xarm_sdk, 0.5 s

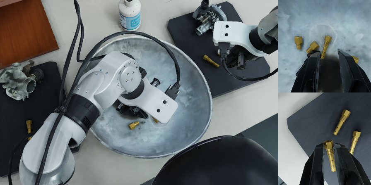R 303 -253 69, 16 30 -94, 84 -54 -2, 13. L 264 -40 57, -23 -27 -93, -50 86 -12, 23. Camera 83 60 690, 34 -14 -93, -38 -93 0
right.set_servo_cartesian([302.6, -253.1, 68.7, -178.6, -19.8, 56.9])
right.set_gripper_position(133)
left.set_servo_cartesian([263.7, -39.8, 56.6, -172.6, -19.6, -152.2])
left.set_gripper_position(243)

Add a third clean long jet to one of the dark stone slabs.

right.set_servo_cartesian([300.8, -257.4, 46.9, -178.9, -19.6, 49.9])
right.set_gripper_position(0)
left.set_servo_cartesian([253.9, -52.5, 23.4, -172.4, -20.0, -155.5])
left.set_gripper_position(248)
